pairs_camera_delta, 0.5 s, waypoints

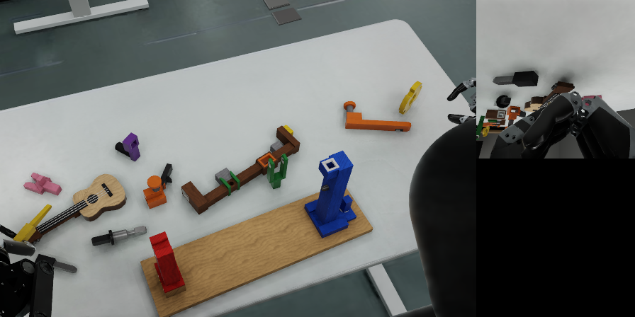R 357 -85 860, -98 -11 17, 17 -91 39, 28, tips -46 123 179, -51 174 197, -52 124 145, -72 130 134, -91 136 124. L -378 139 885, 34 -8 94, -86 -42 28, 15, tips 52 116 185, 55 168 196, 55 125 144, 76 130 135, 96 133 126. Camera 858, 0 -58 -82

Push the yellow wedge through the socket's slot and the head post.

R: position x=+0 y=+0 z=+0 grip=+4 thumb thumb_x=+0 thumb_y=+0 thumb_z=+0 index index_x=+0 index_y=-1 index_z=+0 | L: position x=+136 y=+87 z=-38 rotation rx=+0.7 ry=+20.9 rz=+27.5 grip=-15 index index_x=+0 index_y=+0 index_z=+0
